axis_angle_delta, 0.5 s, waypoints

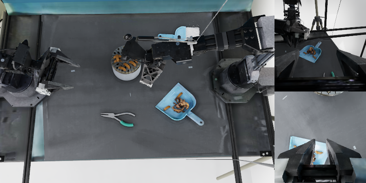R 4 -89 159, 10 -1 -100, 89 -45 9, 18. L -61 186 296, -21 -98 -3, -98 21 1, 67. Camera -319 -11 993, 28 -2 -96, -2 -100 1

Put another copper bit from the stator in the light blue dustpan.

right position: 5.8 11.2 1.3; rotation: 0.15 -0.09 -0.98 44.9; gripper: 2.0
left position: 0.0 0.0 0.0
